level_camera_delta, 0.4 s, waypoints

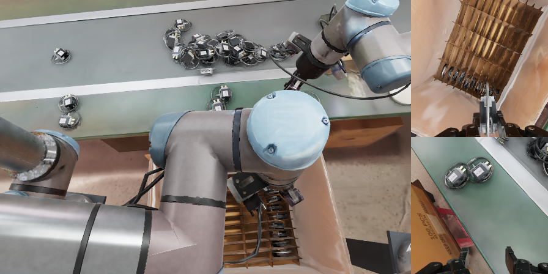R 214 591 376, -26 97 -1, 54 15 83, 52. L 125 499 88, 19 98 1, -48 9 87, 24. Camera 737, -6 93 36, 100 6 0

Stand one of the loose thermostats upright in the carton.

R560544500490575472500 L508655462504548522477
